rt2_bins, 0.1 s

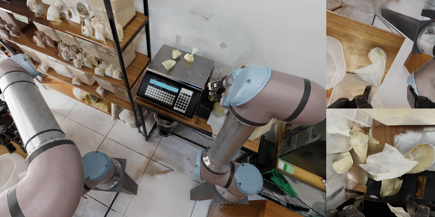R 544 -269 133, 37 9 -92, -88 36 -32, 73. L 22 583 373, -50 -21 -84, 4 -97 22, 60. Camera -121 35 1058, 48 2 -88, 8 -100 2

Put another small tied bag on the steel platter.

0 128 128 128 128 128 128 43 128 128 128 128 128 128 80
